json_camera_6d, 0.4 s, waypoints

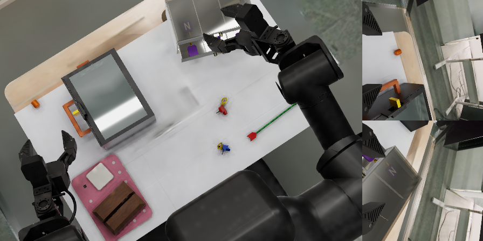R 89 -254 1243, -62 -34 71, 57 -81 12, 78. L -350 46 1230, -27 -63 73, 96 -27 12, 83. Camera 1338, 0 -16 -99
{"right": {"position": [0.089, -0.254, 1.243], "rotation": [-0.535, -0.479, -0.696, 0.573, -0.811, 0.118], "gripper": 0.078}, "left": {"position": [-0.350, 0.046, 1.230], "rotation": [-0.119, -0.728, -0.675, 0.957, -0.266, 0.119], "gripper": 0.083}}

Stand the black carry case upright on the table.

{"right": {"position": [-0.040, -0.173, 1.218], "rotation": [-0.793, -0.169, -0.586, 0.148, -0.985, 0.085], "gripper": 0.078}, "left": {"position": [-0.325, 0.074, 1.230], "rotation": [0.303, -0.765, -0.568, 0.951, 0.203, 0.235], "gripper": 0.082}}
